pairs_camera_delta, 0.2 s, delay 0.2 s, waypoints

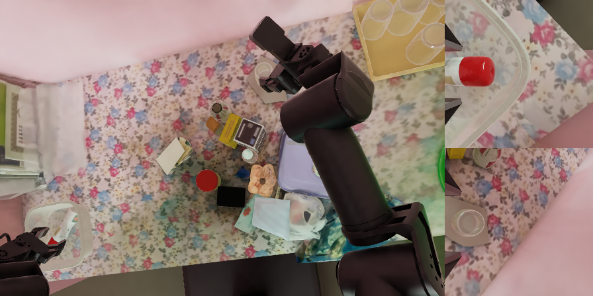R 119 -181 747, -25 -25 94, 60 -80 -6, 63. L -482 258 924, 12 -6 99, -83 -55 7, 54. Camera 870, -22 -11 -97

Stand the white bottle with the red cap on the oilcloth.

R: position x=-1 y=+0 z=+0 rotation rx=-0.1 ry=+0.1 rz=-0.2 grip=-1 | L: position x=+4 y=+0 z=+18 rotation rx=-0.1 ry=-0.1 rz=+0.4 grip=+1
